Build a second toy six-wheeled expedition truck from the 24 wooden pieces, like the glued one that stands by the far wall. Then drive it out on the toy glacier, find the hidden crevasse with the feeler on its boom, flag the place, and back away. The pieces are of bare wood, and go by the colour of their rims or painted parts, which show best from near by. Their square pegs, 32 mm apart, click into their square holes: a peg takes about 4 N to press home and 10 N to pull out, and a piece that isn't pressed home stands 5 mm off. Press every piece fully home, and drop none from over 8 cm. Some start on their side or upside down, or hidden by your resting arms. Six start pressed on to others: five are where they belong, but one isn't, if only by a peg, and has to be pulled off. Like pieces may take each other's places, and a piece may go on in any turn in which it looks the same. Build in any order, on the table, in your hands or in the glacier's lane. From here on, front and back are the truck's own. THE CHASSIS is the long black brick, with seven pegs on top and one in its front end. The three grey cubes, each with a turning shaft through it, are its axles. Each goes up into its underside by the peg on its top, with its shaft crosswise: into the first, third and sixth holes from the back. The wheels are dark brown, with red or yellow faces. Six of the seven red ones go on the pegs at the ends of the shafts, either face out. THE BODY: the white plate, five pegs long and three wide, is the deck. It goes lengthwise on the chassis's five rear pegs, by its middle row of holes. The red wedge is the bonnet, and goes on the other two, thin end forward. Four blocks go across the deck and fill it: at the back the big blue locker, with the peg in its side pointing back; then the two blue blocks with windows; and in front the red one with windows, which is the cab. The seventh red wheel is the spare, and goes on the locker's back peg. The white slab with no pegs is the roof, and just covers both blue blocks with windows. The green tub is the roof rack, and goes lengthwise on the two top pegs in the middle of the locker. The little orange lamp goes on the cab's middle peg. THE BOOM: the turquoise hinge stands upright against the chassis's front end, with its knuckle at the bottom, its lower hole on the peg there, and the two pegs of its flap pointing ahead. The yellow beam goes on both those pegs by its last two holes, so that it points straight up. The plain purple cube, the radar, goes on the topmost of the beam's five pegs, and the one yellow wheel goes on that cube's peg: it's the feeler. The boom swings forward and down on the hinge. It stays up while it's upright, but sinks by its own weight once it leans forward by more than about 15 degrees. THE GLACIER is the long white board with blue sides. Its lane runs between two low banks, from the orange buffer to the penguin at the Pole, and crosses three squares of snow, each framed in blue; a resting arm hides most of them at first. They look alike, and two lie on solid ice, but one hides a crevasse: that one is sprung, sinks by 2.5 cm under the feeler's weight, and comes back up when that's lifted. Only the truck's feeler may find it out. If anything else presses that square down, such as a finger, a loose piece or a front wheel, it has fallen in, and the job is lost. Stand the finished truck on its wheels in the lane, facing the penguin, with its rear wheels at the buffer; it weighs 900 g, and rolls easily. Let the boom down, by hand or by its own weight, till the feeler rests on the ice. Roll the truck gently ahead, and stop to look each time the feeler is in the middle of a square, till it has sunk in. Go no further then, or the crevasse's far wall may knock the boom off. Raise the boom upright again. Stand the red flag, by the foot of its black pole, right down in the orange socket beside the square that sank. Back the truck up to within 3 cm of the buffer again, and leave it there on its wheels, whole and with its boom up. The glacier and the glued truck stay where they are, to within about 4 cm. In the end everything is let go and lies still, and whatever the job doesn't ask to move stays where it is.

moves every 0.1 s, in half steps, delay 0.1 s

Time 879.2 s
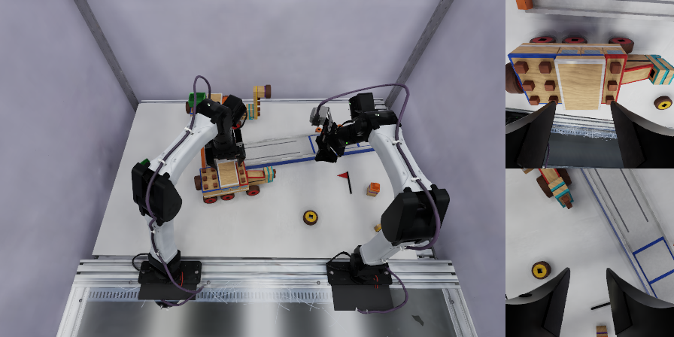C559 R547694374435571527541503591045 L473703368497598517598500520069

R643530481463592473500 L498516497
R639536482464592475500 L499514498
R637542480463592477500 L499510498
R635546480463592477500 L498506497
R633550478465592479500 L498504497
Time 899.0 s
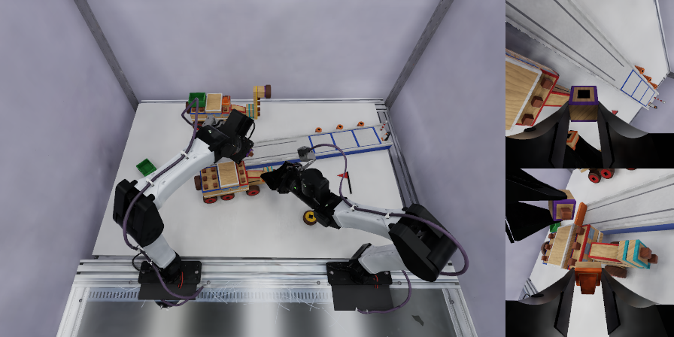C559 R503704360437525573567565535031 L487697380507579560559448562031

R535544409493444393490
R544542408492440399490
R548532407494436405490
R549526411496432411490
R547526415497428415490
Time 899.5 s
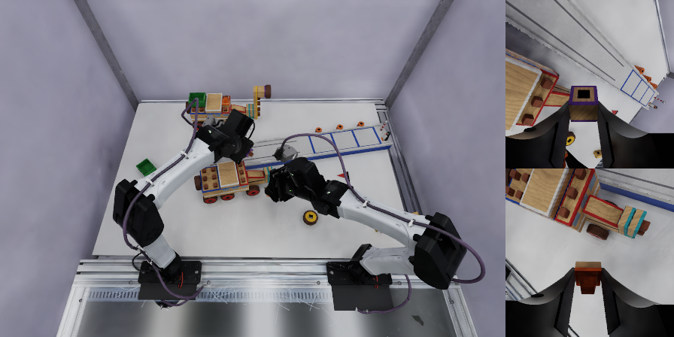C559 R506707348440560553577526558031 L487697380507579560559448562031

R540536423494424418490
R535542429492420419490
R525550439491418424490
R516552448490416430490
R502562459489418438490
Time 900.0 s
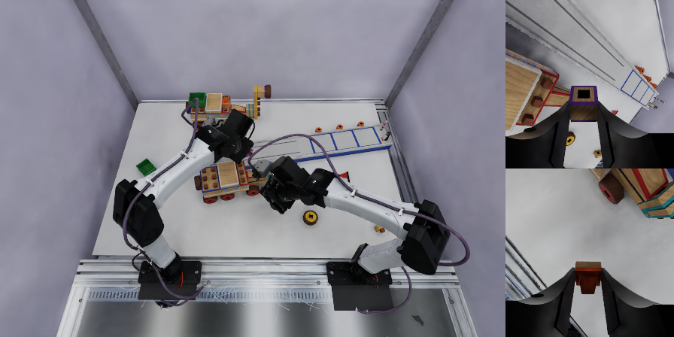C559 R509714338456585528551499586031 L487697380507579560559448562031

R491572467490420446490
R483586473488430454490
R478596477489438461490
R483588480491456474490
R486574485494470485490
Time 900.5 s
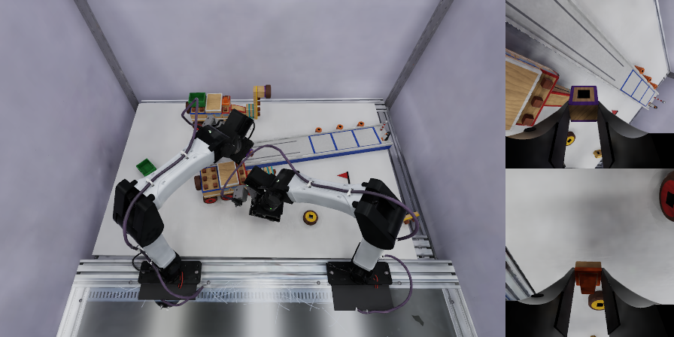C559 R507733334478597506512497599031 L487697380507579560559448562031

R492546489495482494490
R504538485495488494490
R512528479493492490490
R513518478493492490490
R510508480494492492490
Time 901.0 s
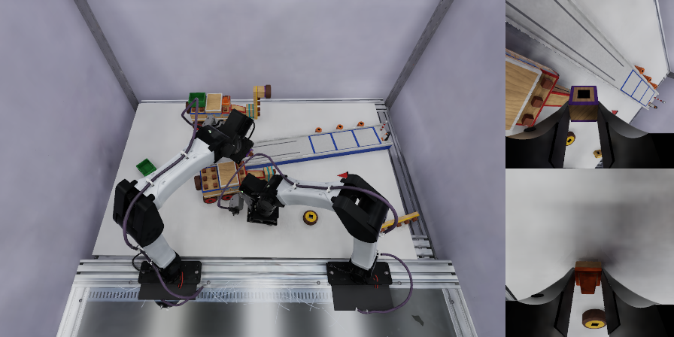C559 R505742334481598503505498600031 L487697380507579560559448562031

R510504480495492494490
R510504480495494494490
R512504479494494492490
R512504479494494492490
R513502480494496492490
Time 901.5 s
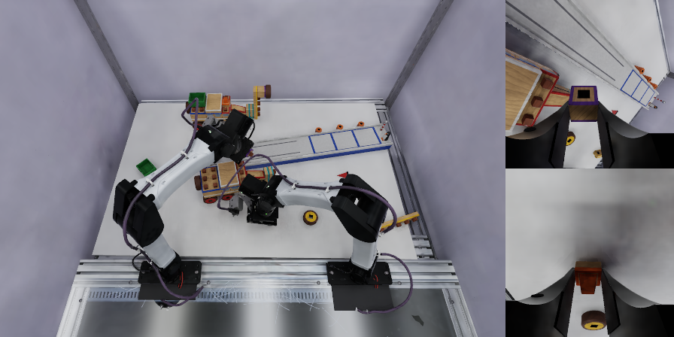C559 R505742334481598503503497600031 L487697380507579560559448562031

R511502482492498493490
R510502490495500496490
R507502500
R504500505
R502500506
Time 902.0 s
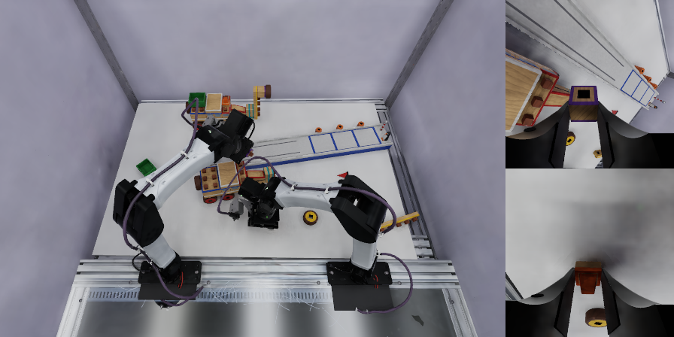C559 R506743331484599500501501600031 L487697380507579560559448562031

R502500506
R501500504
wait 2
R500500503500500500516
R500500503500500500516
R500500503500500500515
R498498504
R497498502
R496498501
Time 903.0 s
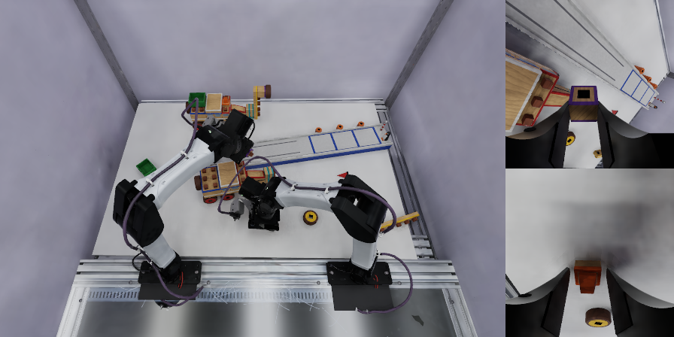C559 R507743331484599499501501600046 L487697380507579560559448562031

R496498501
R502476493498500497500
R509452486494500492500
R510428490496502491500
R501406502500502493500
R527414517503508488524
R557426527507514480524
R561450522507512480517
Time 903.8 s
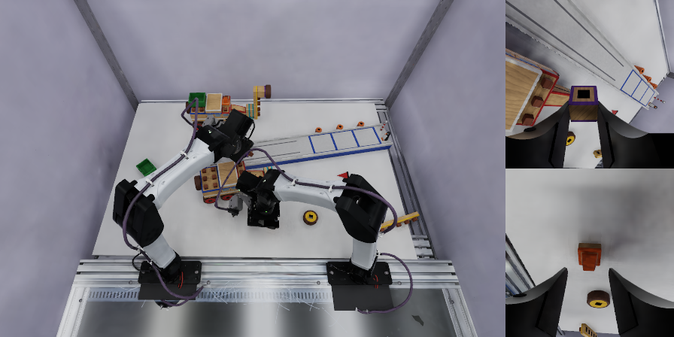C559 R508734331490599496502504600060 L487697380507579560559448562031

R575462527508516477500
R579468529508516477500
R585470531509516476500
R595480531509518476500
R601492522507516475500
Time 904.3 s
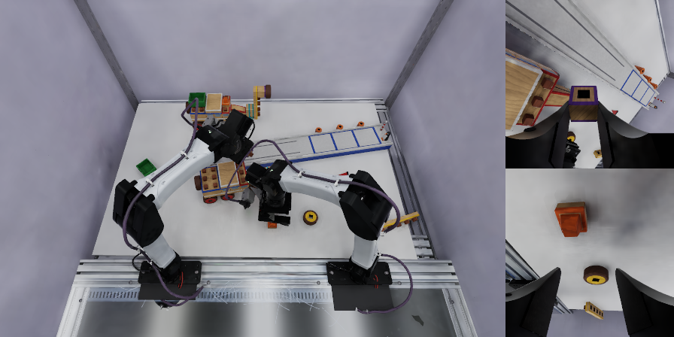C559 R521732336503600497512503599069 L487697380506579560559448562031

R594500513505512476500
R583508501502510479500 L515502484492506493490
R569512496501506484500 L532504469486512488490
R548506494502502489500 L531504467485512486490
R528496501505500494500 L537502463485512486490
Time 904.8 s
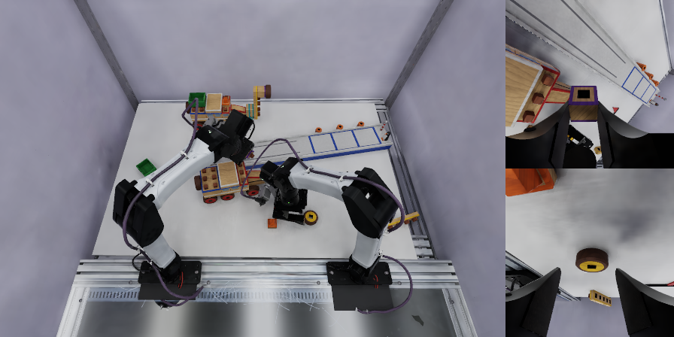C559 R536736336515599493522504597069 L488697378509581558560449562031

R512488509509498498500 L540498463488512487490
R507486510509496498500 L541496462488512487490
R508486507509496498500 L538494464489512488490
R509486506508498497500 L536492468490512490490
R508486504506498498500 L531492472493510490490
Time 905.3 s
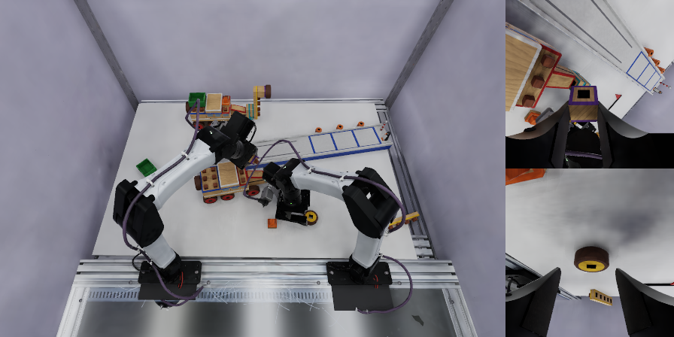C559 R537736336516599494522502597069 L492699373516585551560451563031

R507492502 L532488476496508491490
R506496498 L532486479496508491490
R505500496 L531486477497508492490
R502500496 L527486483497508492490
L523486488500506493490
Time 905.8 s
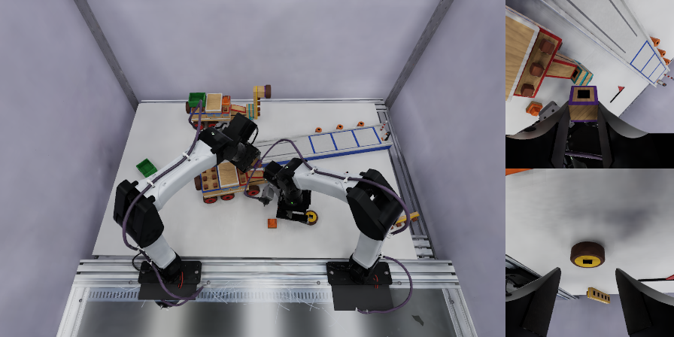C559 R538735337516599497522499598069 L495699370520586547561452563031

L521484492501504494490
L518484494501504494490
L518484494501504494490
L516484495501504494490
L515484496
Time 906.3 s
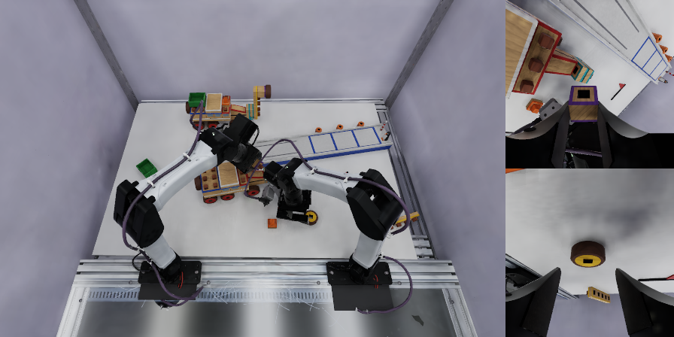C559 R538735337516599497522500598069 L496699369521586545561452563031

L513484500
L508488501
L504494502
hold
hold
